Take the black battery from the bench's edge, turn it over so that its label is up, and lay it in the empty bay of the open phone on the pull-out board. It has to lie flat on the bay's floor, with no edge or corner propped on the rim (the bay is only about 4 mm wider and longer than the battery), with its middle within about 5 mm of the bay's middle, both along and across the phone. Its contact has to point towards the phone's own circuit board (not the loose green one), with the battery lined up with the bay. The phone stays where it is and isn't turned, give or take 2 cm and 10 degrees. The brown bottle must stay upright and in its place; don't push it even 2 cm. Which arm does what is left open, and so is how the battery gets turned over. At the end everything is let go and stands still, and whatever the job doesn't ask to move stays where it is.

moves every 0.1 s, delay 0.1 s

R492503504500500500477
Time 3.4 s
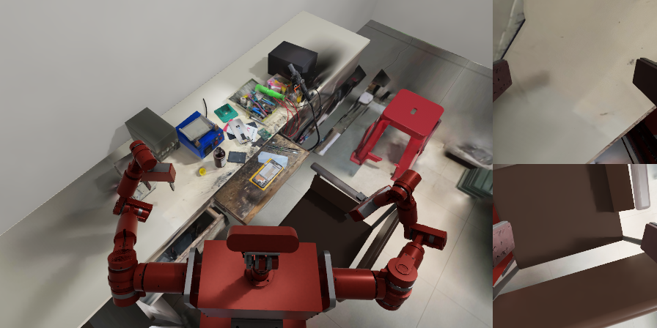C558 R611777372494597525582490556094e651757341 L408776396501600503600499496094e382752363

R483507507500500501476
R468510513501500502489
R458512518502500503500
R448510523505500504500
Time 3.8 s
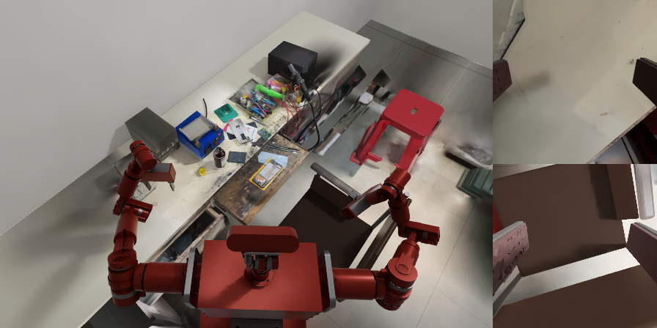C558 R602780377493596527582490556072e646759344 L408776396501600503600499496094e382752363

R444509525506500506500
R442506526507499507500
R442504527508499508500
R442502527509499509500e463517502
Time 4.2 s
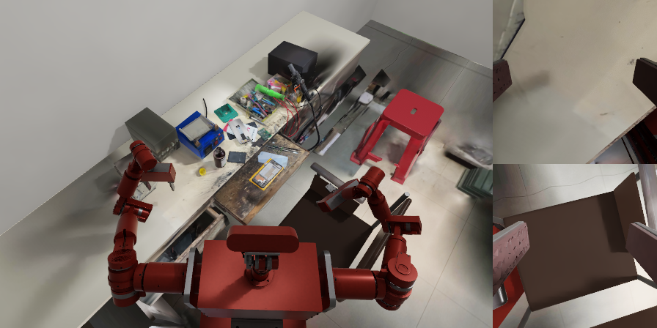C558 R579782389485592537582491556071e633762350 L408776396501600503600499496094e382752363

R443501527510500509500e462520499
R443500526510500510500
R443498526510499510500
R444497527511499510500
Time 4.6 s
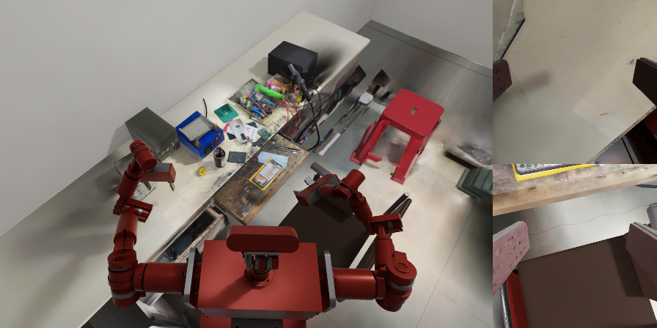C558 R556782401473582551583493556071e620769350 L408776396501600503600499496094e382752363

R444497527511499511500e470518489
R445497527511499511500e470519486
R445498526511499511500
R445496527512499511500
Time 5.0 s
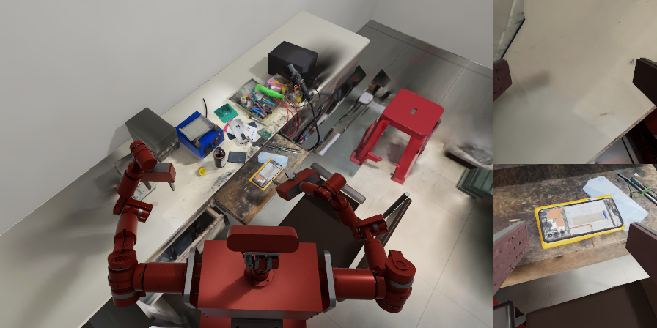C558 R533780414461567563583496556071e609775347 L408776396501600503600499496094e382752363

R446496527512499511500
R446497527511499511500
R446498528511499511500
R452500526510499510500
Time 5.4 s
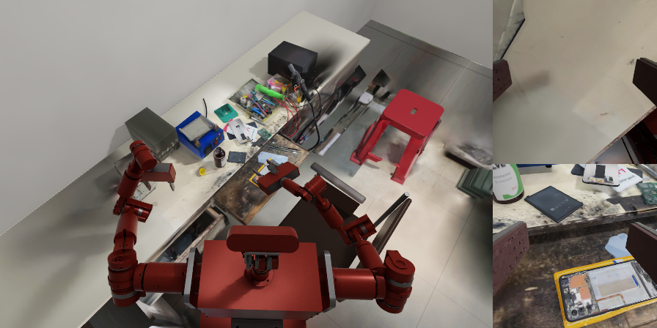C558 R511777427451547573582498557071e599778344 L408776396501600503600499496094e382752363

R459502524509499508500
R469505519506499505500
R477508515503500504500
R486509512
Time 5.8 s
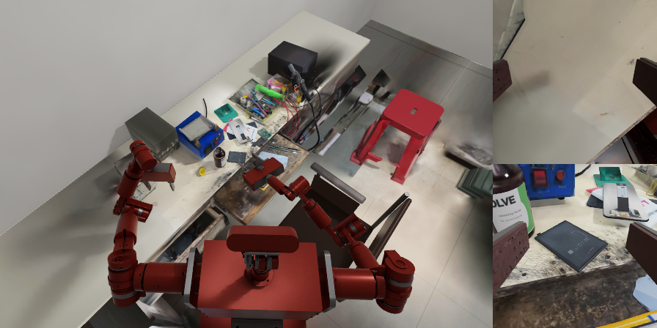C558 R496779437446533577582499558071e591778343 L408776396501600503600499496094e382752363

R491509508
R494506505
R496505503
R497503501
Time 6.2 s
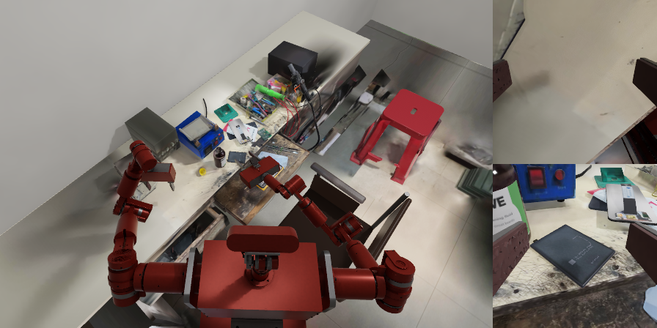C558 R493782441446532578582500557071e588777344 L408776396501600503600499496094e382752363

R499502499
hold
hold
hold
R499502500
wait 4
R495503504500499500500
R491506508499498500500
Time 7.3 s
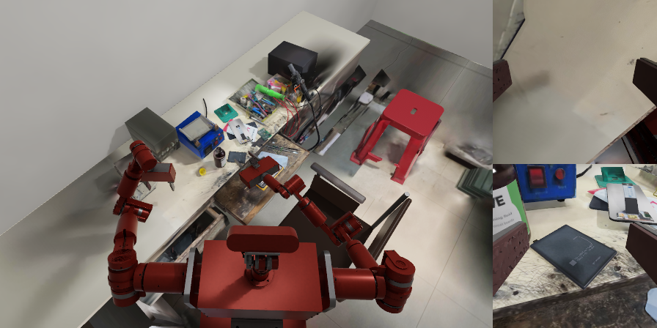C558 R493783442446532578582500557071e588776344 L408776396501600503600499496094e382752363

R488509511499497500500
R487512514499496501500
R487515514
R489516513
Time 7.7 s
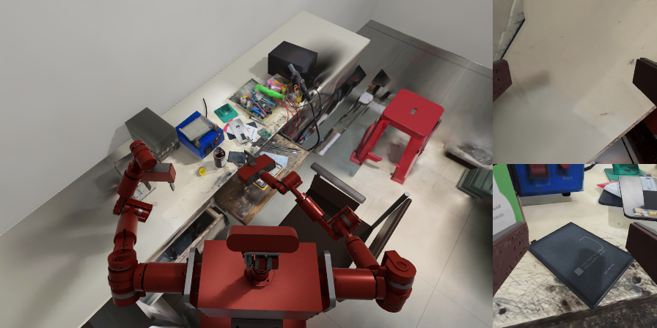C558 R488788447442533575579501561071e586773348 L408776396501600503600499496094e382752363

R492515507
R497513502
R499511500
R500509500
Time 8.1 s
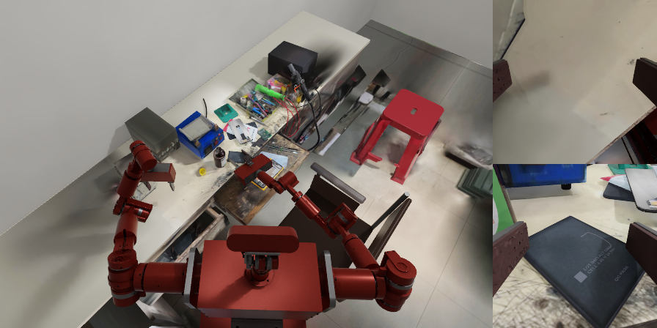C558 R485792450441531575579501562071e583770349 L408776396501600503600499496094e382752363

R501506499
R501503499
R501504499
R501504500
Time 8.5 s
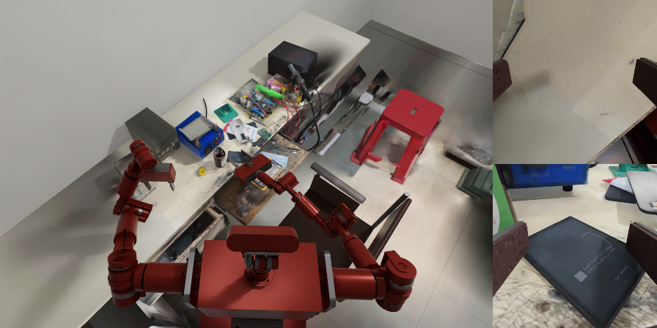C558 R484792450441530575579500562071e583770349 L408776396501600503600499496094e382752363

R501503500
R501503499
R501504499
R501504500
R501503500
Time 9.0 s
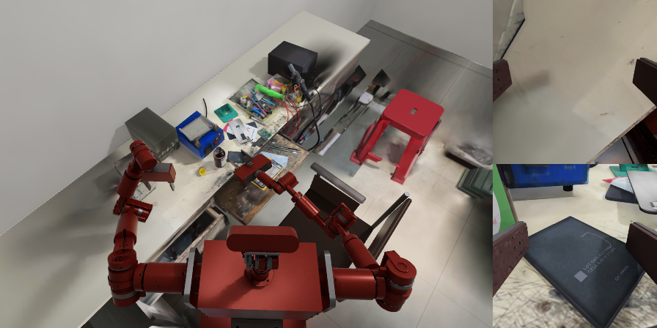C558 R484792450441530575578500562071e582771349 L408776396501600503600499496094e382752363

R501504499
R501505499
R503505498499502499500
R505504496499505499500
R506504495499511500500
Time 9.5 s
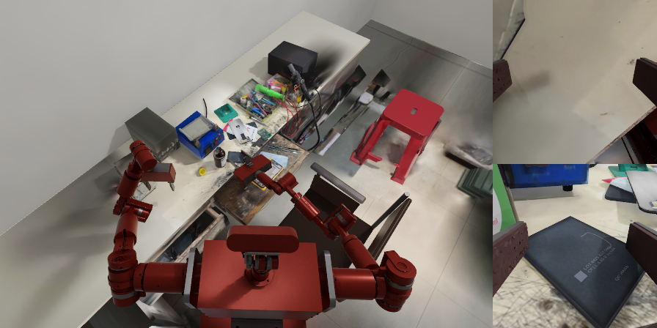C558 R485792449442530576580500560071e581772347 L408776396501600503600499496094e382752363

R506505495499515500500
R505505495499516500500
R504504495499517500500
R503504495499513500500
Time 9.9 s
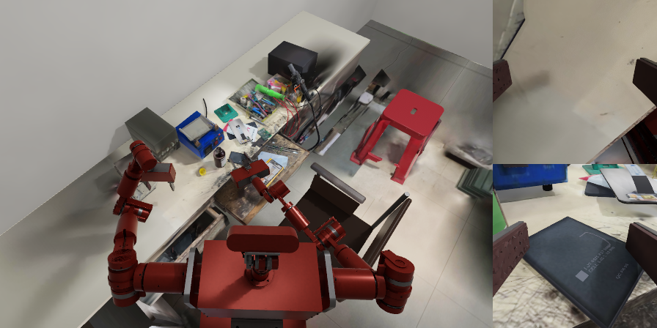C558 R487792448460530587591500542071e570775337 L408776396501600503600499496094e382752363

R503504495499509500500e496494506
R503497498499505500500
R503490500
R503487497
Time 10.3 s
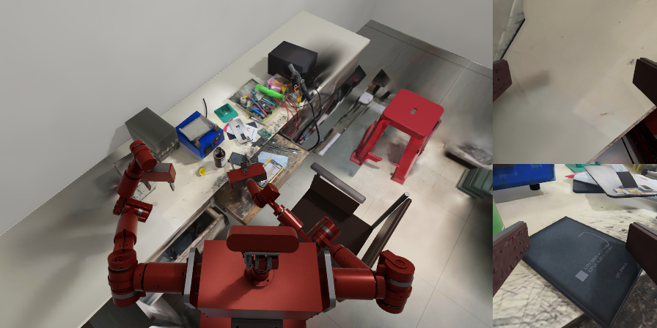C558 R488792446470531590595500532071e566774336 L408776396501600503600499496094e382752363

R502483495
R501489498e506498508
R501498500e506497508
hold
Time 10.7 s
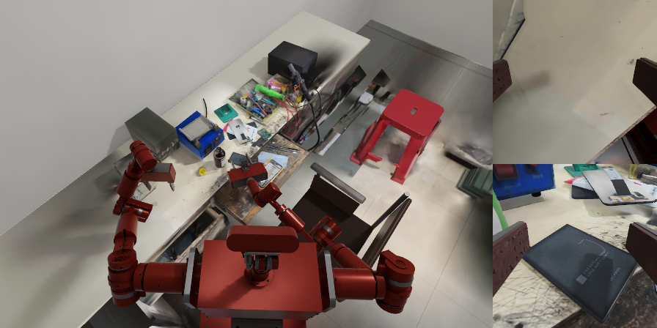C558 R489788445470532590595502531071e567774337 L408776396501600503600499496094e382752363

hold
hold
hold
R502497499500498500513
R503495499500496500513
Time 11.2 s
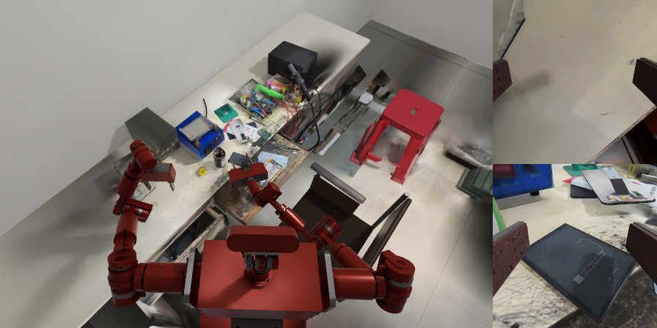C558 R489788445470532590595501532075e569774338 L408776396501600503600499496094e382752363

R506495499499491499505
R507495498498487498500
R510497498498484499500e546499523
R509497497499482499500e550493526
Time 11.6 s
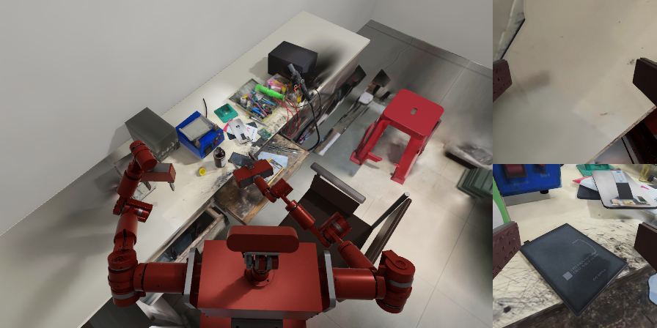C558 R491786444457535583589500546084e579775343 L408776396501600503600499496094e382752363

R512497499499481498500
R511496499498481499500
R511497499498482499500e534484517
R511498499498482499500e524487512
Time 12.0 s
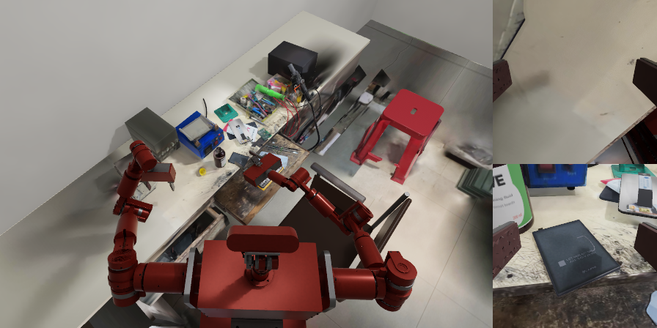C558 R494785442436537567571498570084e599769353 L408776396501600503600499496094e382752363

R509498498498482500500
R510497499498482499500
R506501500498487500500
R501505501498493501500e485505496
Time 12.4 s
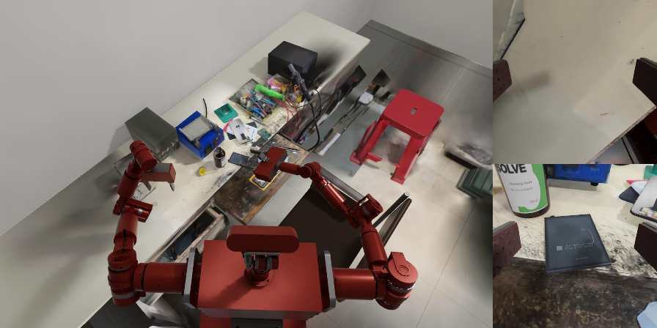C558 R498784441421540547551498586084e605764357 L408776396501600503600499496094e382752363

R497507501499497500500e482508494
R494506501
R496503501
hold
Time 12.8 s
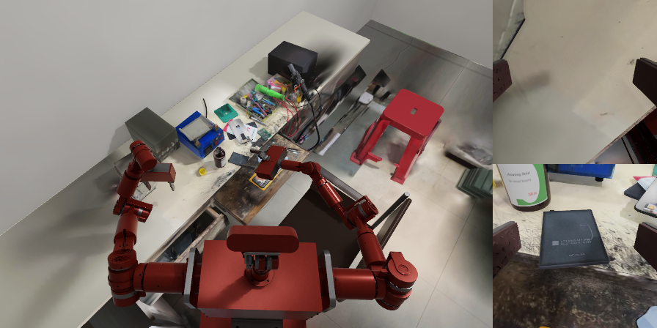C558 R498787442419541543547499588084e601765356 L408776396501600503600499496094e382752363

hold
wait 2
R495503501
R491506502
R487509503500499500500
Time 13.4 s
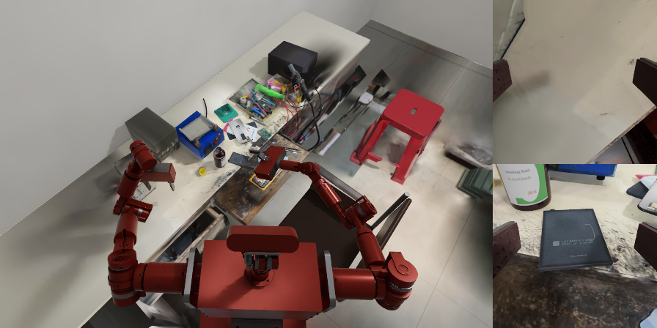C558 R496788442419541543547499588084e598765356 L408776396501600503600499496094e382752363

R486512504
R487511503
R490509503e480500496
R493506502e484500496
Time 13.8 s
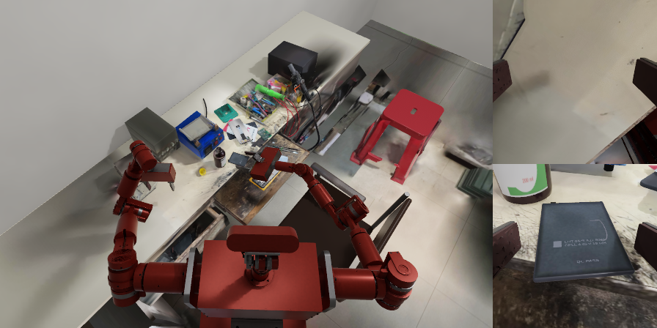C558 R491793444419541542546499589084e591765355 L408776396501600503600499496094e382752363

R495505501
R497503500
hold
hold
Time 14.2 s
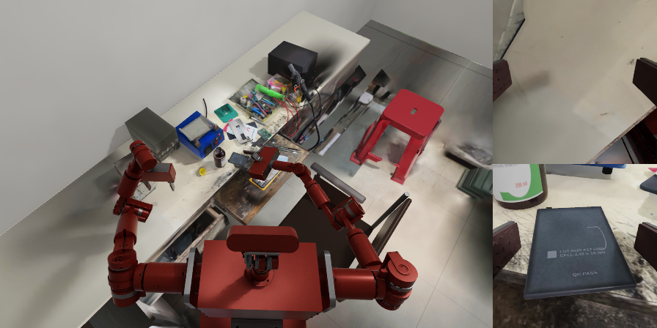C558 R490793445419540543546499589084e587764355 L408776396501600503600499496094e382752363

hold
R501501500500499500460
R500500500500499500460
R500500501500500500460
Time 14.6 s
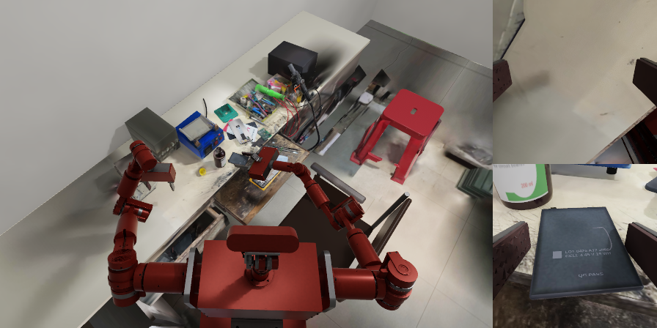C558 R489793444418540541545500589067e587764355 L408776396501600503600499496094e382752363

R501501500500500500460
R501500500500500500460
R500500500500500500460
hold
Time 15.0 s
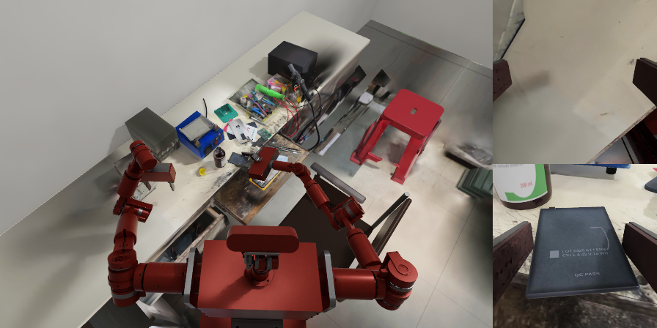C558 R489793445418540542545500589065e587764355 L408776396501600503600499496094e382752363

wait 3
R500495500 L509503500500500500494
R500489500 L517507501500500500494
R503481500 L532512502e507500504
R505474498 L544516503e511499506
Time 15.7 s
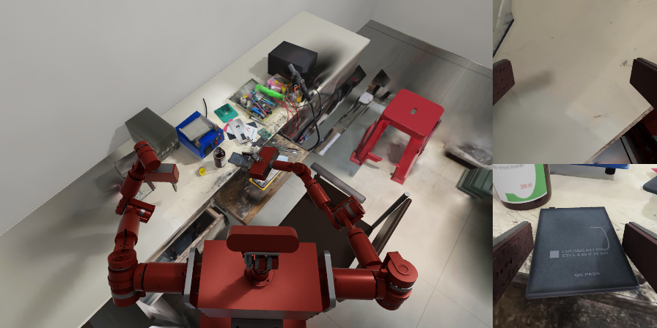C558 R489792444419541542546500589065e589764355 L413778396501600503600499497089e385753364

R509471497494501503490 L553518505
R513470495487502505490 L558517507
R514476494483502507490 L561514508501502500500
R514480495481503509490e502497501 L562512510502503499500e537496510
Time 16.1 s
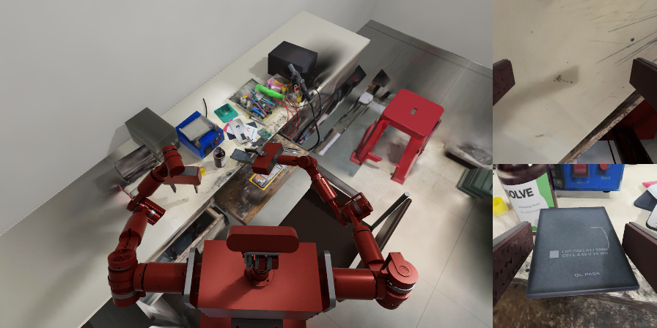C558 R493780442417541538547513587065e594761358 L436786398501600503600499496089e396754366

R513485495478503509490e498499500 L559507514506508497500e530494508
R512487494478503509490 L557503516509513496500
R511489494479503510490 L550498517512517495500
R511490494478503510490 L545494518515521494500
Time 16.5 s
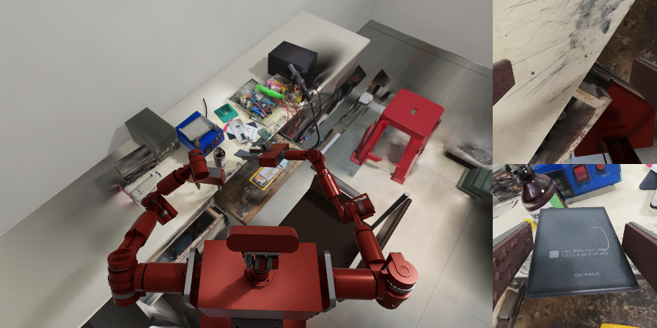C558 R498774439413539529546546576065e595760359 L461788403507599512598495481089e408753369

R511492495478503510490 L536490517516523494500
R510491495478503510490 L531489516517523494500
R510492495478503510490 L525488516517524493500
R510493495478503509490 L521487516517524493500e486513492
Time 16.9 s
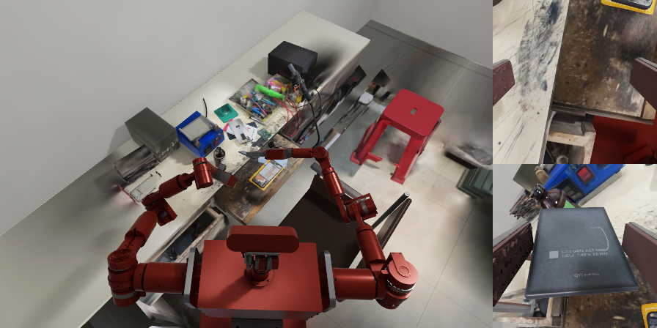C558 R503771437408533521540574554065e597759359 L476784410524592530585495448089e408753369

R510494495478503509490e497502498 L518486515517524493500e485515490
R510494495478503510490e497504497 L517486514517524493500
R510493495478503510490 L514486514517524493500
R510495495478503510490 L513485513517524493500
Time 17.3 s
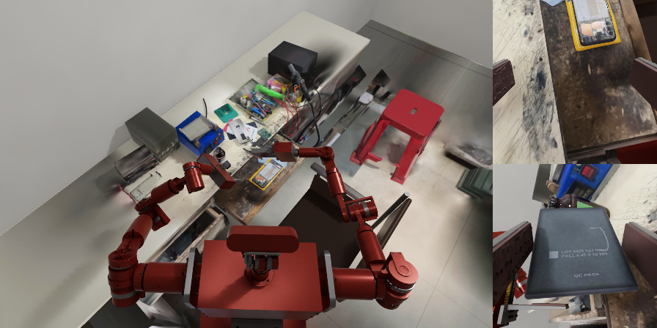C558 R507768435405525516529592525065e597760359 L485778416547579539559504420089e400758365

R510495495478503510490 L511485512517524492500
R510496495478503510490 L510485512517525492500
R510496496478503510490 L509485513517525493500
R510497496478503509490 L509484512517524493500
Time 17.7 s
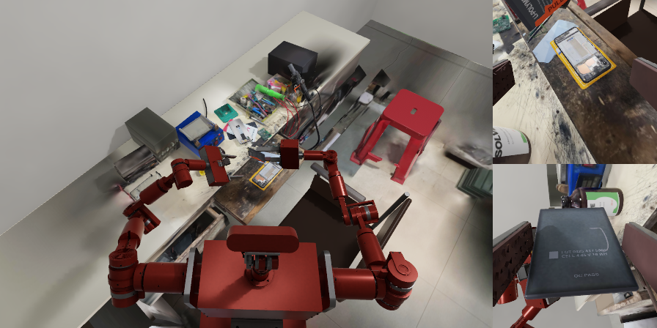C558 R511766433402516514516599496065e598762357 L490771420568564536531520407089e390759362

R510497496478503509490 L508483511517524492500
R510497495479503510490 L508483511516524492500
R510497495478503510490 L508482511516524492500
R510498496478503510490 L510481510516525492500
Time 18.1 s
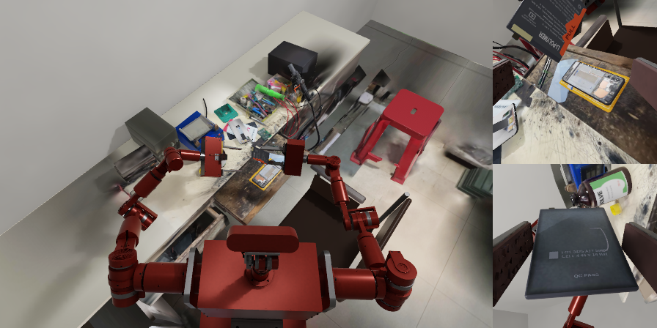C558 R515765431401505515498592460065e600767353 L493765426586546520496546411089e388755363

R509498497480503509490 L510484509514522493500
R509499496482502508490 L511485506513519494500
R507499497486502506490 L513491504510514495500
R505499498489502505490e496508491 L516494503506510496500
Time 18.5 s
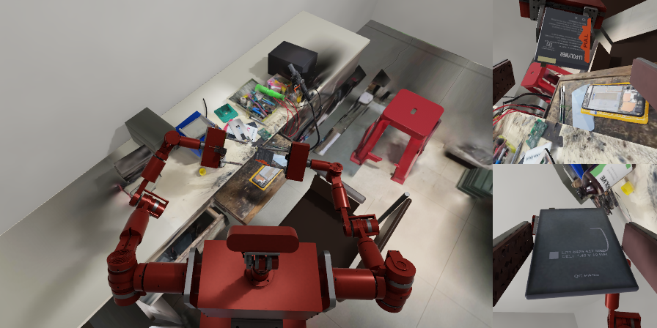C558 R519764429402496518486576437065e600772349 L497759430594535501476565428089e398748369

R503499499493501503490e495505494 L515498501503505499500
R501500499496500502490 L514501499
L509503500
L506502500
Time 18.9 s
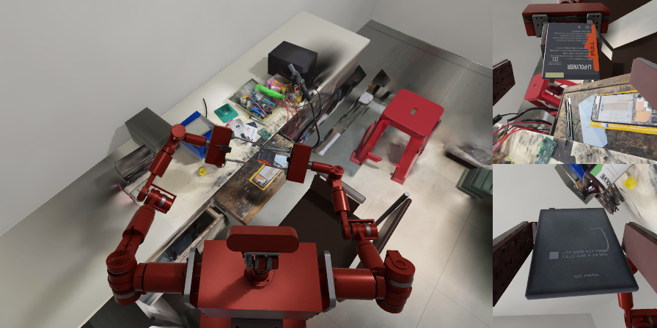C558 R520764429402494520481569430065e600774347 L503759430594533496473569433089e406744372

L503501500
hold
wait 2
L505502501500501499500
L510503501
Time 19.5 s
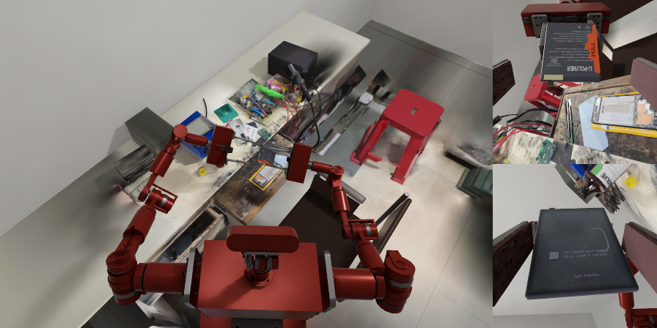C558 R520764429402494520481569430065e600774347 L504759430594533496473569432089e407744372

L515504500500502499500
L517505500501502498500
L519505499
L519505499
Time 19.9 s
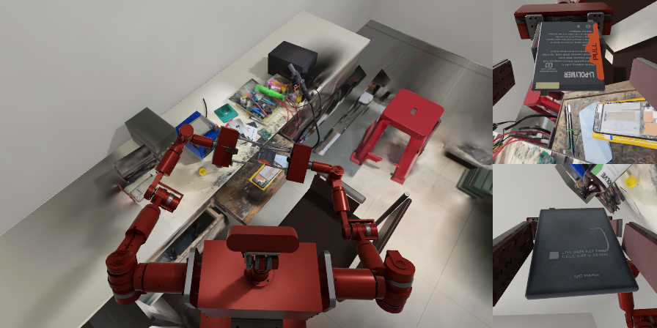C558 R520764429402494520481569430065e600774347 L509762430595532493472569433089e413742373

L515504500
L512504500
L508502499
L505501499
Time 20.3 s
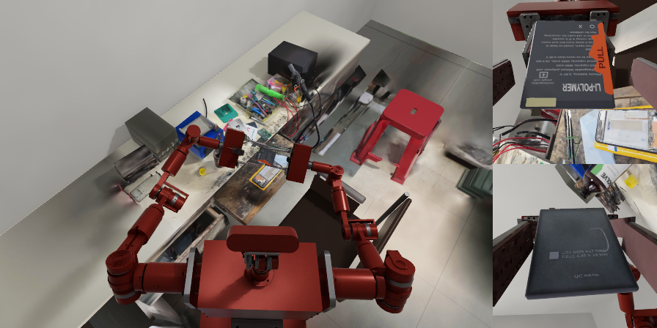C558 R520764429402494520481569430065e600774347 L516764430595531493473569433089e418742373

L502501500
hold
hold
hold
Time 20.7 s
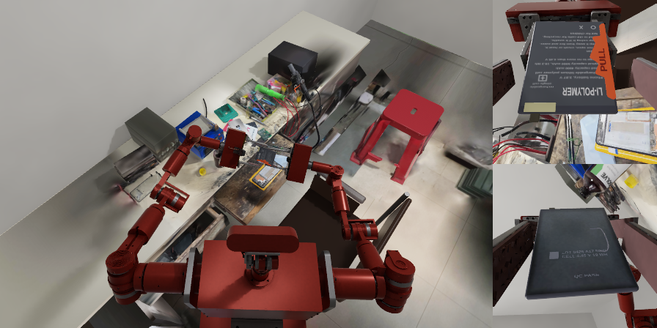C558 R520764429402494520481569430065e600774347 L517764430595531493473569433089e418742373

hold
L500499500
L501498500
L501497500
L501497499
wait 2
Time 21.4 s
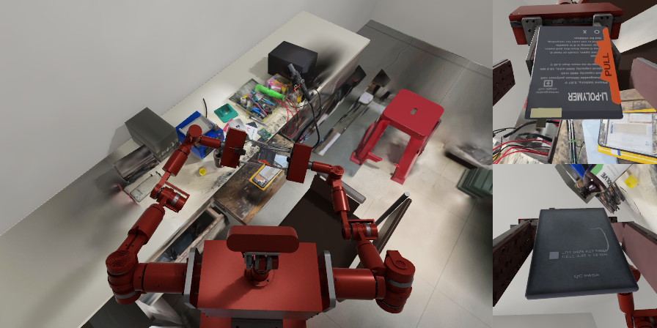C558 R520764429402494520481569430065e600774347 L518762429595531493473570434089e419741373

hold
hold
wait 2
L500500500500500500460
L500500500500500500460
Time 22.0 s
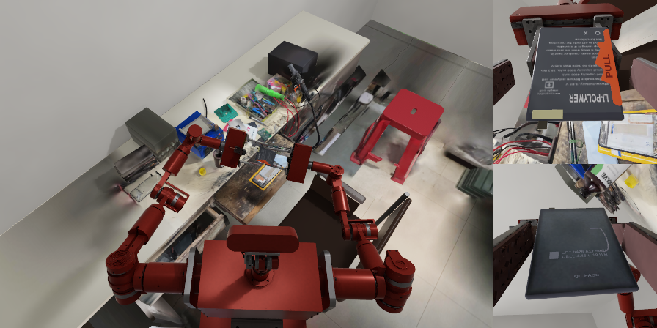C558 R520764429402494520481569430065e600774347 L518762429595531493473570434081e419741373

L500500500500500500460
L500499500500500500460
L500499500500500500460
L500500500500500500460
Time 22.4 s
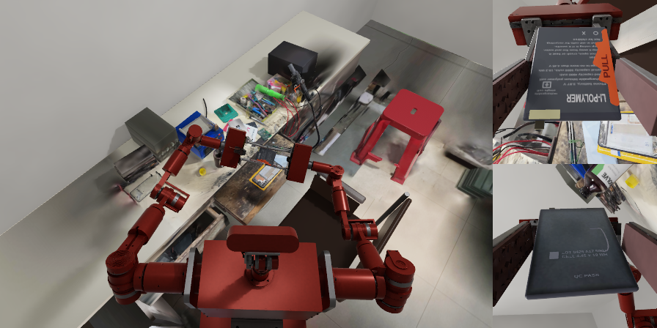C558 R521764429402494521481569430065e600774347 L518762429595531493473570434064e419741373

hold
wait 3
R500500500500500500525
R500500500500500500525
R500500500500500500519
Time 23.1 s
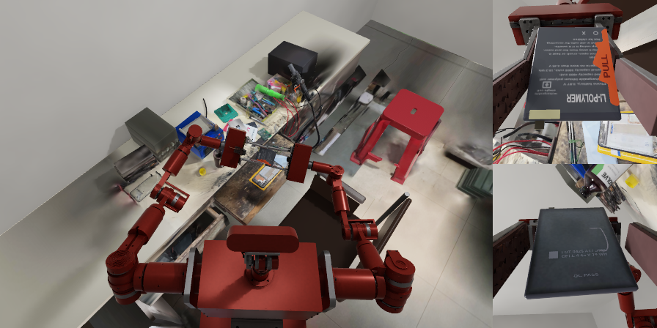C558 R521764429402494520481569430079e600774347 L518762429595531493473570434064e419741373

hold
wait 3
R506502501
R512504502
R522505504 L497501501498497501490
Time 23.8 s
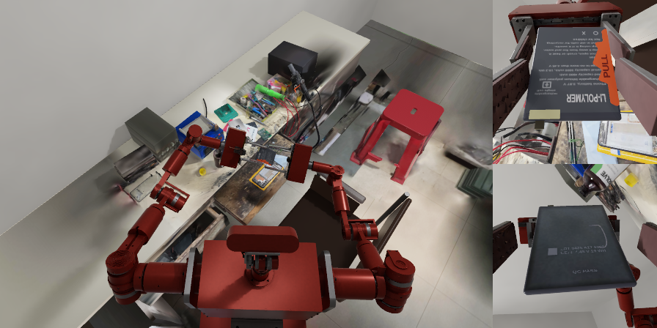C558 R521764429402494520481569430089e600774347 L518763429595531493472570434064e419741373

R530506505 L494502501496493501490
R538502506 L493507500492487501490
R542499506 L494511500488482502490
R539495505 L495514499486479502490
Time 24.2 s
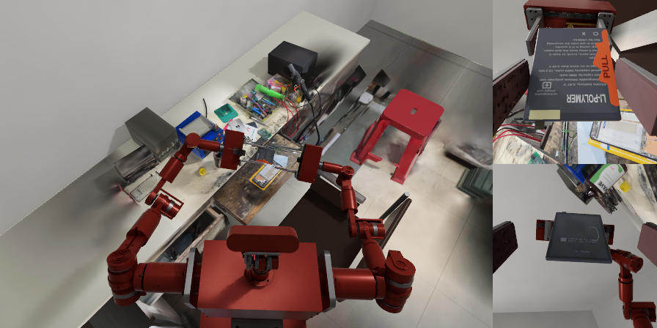C558 R535766430402494520481569430089e607773348 L516763430594533504482562423064e411751369

R535492504 L496515499485477502490
R527492503 L497517499485476503490
R521493502 L498517499485476503490
R513495501 L499517499485476503490
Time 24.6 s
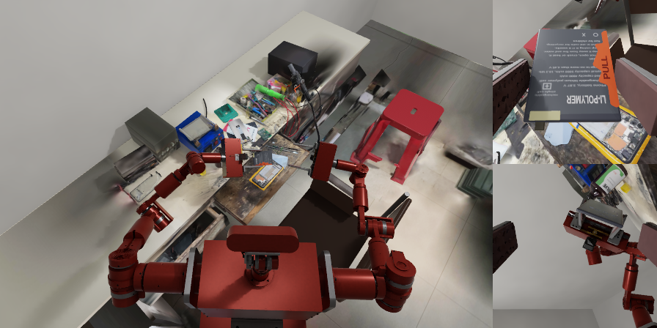C558 R548764431402494520481569430089e614770350 L515770429587540527510540409064e403761364

R508497501 L499517500485476503490
R504499500 L500517499485477502490
L500518499484476502490
L501521498484476503490
